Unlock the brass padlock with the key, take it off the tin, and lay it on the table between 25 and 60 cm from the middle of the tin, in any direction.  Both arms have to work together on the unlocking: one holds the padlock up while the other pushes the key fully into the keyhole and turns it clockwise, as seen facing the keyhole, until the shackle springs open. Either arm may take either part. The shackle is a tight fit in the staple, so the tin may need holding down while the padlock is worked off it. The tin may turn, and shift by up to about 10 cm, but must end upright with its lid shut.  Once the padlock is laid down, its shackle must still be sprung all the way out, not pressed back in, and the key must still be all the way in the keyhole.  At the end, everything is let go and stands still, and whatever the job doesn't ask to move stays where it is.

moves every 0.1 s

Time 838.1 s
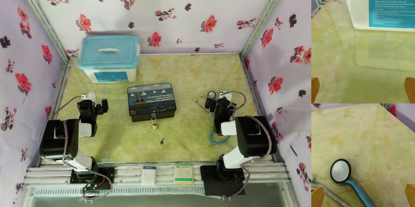C560 R588726386528544585596497471093 L415725386484545588599505515093

L512495492495502501492
L524491484489504501492
L528486481487505501495
L529483480486505501491
L528487478482504502491
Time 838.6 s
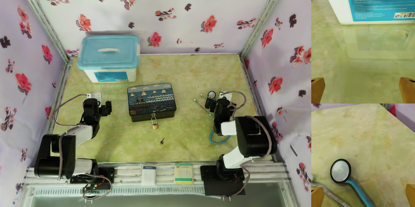C560 R588726386528544585596497471093 L425721380491554584600508506079

L526491477482503502500
L526490474481503502491
L525490472480503502491
L523488474482502502495
L524486472482502503491
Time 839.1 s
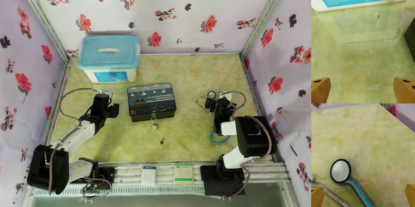C560 R588726386528544585596497471093 L439717373497570571599510495066

L525485470481502503491
L523485472483502503500
L523486472483502503491
L523490469481502504491
L523492470481502504495
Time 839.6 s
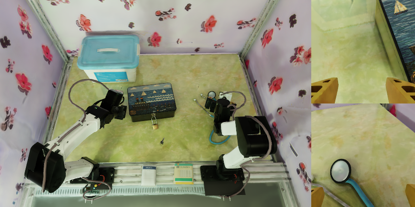C560 R588726386528544585596497471093 L451712365501581558598510485051

L525494471482502504492
L526498471482502504493
L529500470482502504500
L531502471483502503494
L532504472483502502494
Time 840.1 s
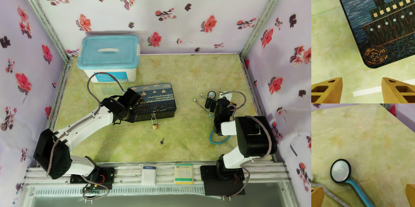C560 R588726386528544585596497471093 L467712356501592540596510475040

L533506473484502502500
L534507473484502502495
L535507473484502502495
L535507474484502502500
L535507474484502502494
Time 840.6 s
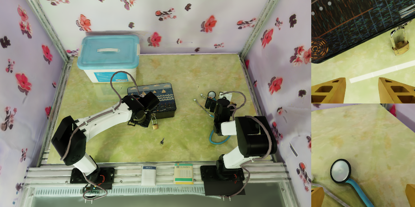C560 R588726386528544585596497471093 L483716349501597525594507468033

L535508473484502502494
L534507472484502502500
L533510472484502503495
L532513473485502503495
L528514474486502503500
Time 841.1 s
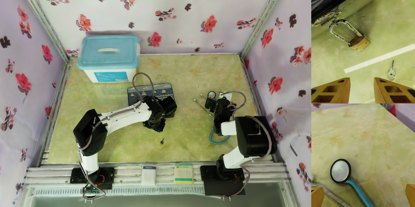C560 R588726386528544585596497471093 L500722342501599511592503462024

L518510479489501503500
L512509482491500503500
L509509486493499503500
L508511487494499503500
L508511488495499503500
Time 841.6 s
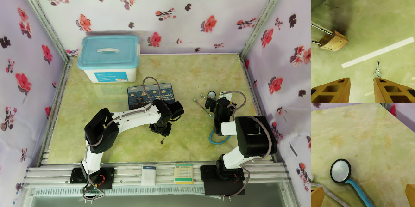C560 R588726386528544585596497471093 L505728338499600504592502460024

L508508490496499501500
L509505492496499500500
L510504494497499499500
L510505494497500500500
L511505494
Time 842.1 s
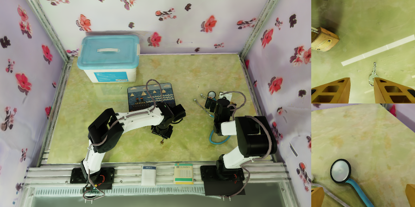C560 R588726386528544585596497471093 L507731337498600502592503461024

L511504495
L509501496
L507499496
L506498496
L505498496
L505498496
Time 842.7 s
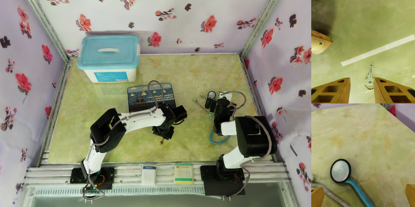C560 R588726386528544585596497471093 L508732336498600502592503460024

L505498496
L503499496
L500500496
L497500497
L497500498
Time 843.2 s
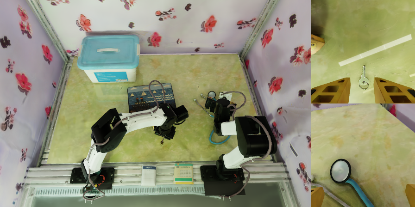C560 R588726386528544585596497471093 L510732336500600501592501461024

L496500498
L496500499
L496500499
L497500499
hold
